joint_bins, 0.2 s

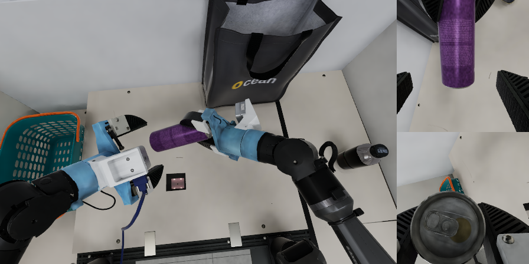R joints 18 77 -66 49 43 32, 333 -43 415, 47 70 -54, -37 -40 -84, 56. L joints -32 72 -76 -15 55 59, 294 60 436, 48 -52 -70, -87 -22 -44, 96. Camera 160 -44 880, 34 -3 -94, -10 -99 -1

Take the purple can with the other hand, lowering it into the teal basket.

128 128 127 128 128 128 132 128 128 128 127 128 129 255
